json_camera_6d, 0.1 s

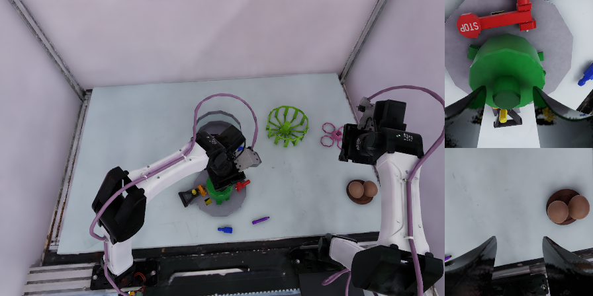R 373 25 792, 10 -1 100, 99 13 -9, 47. L -6 107 894, 26 40 88, 33 82 -47, 49. Camera 923, -1 -49 -87
{"right": {"position": [0.373, 0.025, 0.792], "rotation": [0.133, -0.991, -0.023, 0.986, 0.134, -0.095], "gripper": 0.047}, "left": {"position": [-0.006, 0.107, 0.894], "rotation": [0.905, -0.417, -0.084, 0.333, 0.818, -0.469], "gripper": 0.049}}

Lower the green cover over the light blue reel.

{"right": {"position": [0.373, 0.025, 0.792], "rotation": [0.132, -0.991, -0.021, 0.987, 0.134, -0.094], "gripper": 0.048}, "left": {"position": [-0.004, 0.107, 0.895], "rotation": [0.906, -0.414, -0.094, 0.326, 0.821, -0.468], "gripper": 0.050}}
